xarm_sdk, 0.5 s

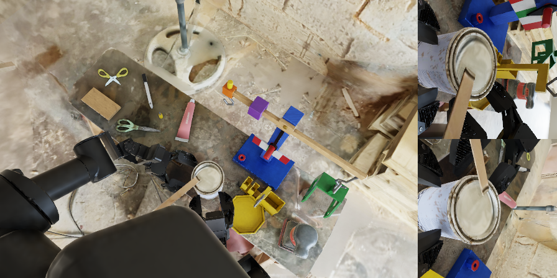R 272 106 87, 61 60 -53, 70 -71 0, 61. L 289 182 88, 29 -79 -53, -94 -35 1, 62. Camera 148 18 995, 29 21 -93, 58 -81 0
right.set_servo_cartesian([272.1, 106.5, 87.0, -179.9, -58.2, 44.4])
right.set_gripper_position(632)
left.set_servo_cartesian([288.7, 182.5, 88.0, 179.4, -57.9, -69.1])
left.set_gripper_position(643)

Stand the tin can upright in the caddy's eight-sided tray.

right.set_servo_cartesian([270.4, 118.9, 111.3, -177.7, -59.5, 43.3])
right.set_gripper_position(595)
left.set_servo_cartesian([281.6, 167.7, 106.4, 178.0, -58.9, -69.4])
left.set_gripper_position(601)
